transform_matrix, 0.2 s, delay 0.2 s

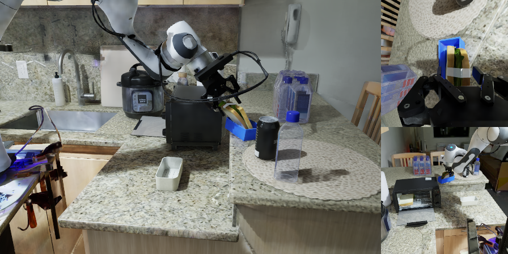R 789 118 215, 57 -19 -80, -82 -19 -54, 68. Camera 516 -901 512, 12 94 -33, 99 -12 0
matrix: 0.052 -0.822 0.567 0.789 -0.963 -0.191 -0.189 0.118 0.264 -0.536 -0.802 0.215; gripper: 0.068

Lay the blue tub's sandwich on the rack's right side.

matrix: 0.045 -0.823 0.566 0.789 -0.965 -0.183 -0.189 0.118 0.259 -0.537 -0.803 0.216; gripper: 0.028
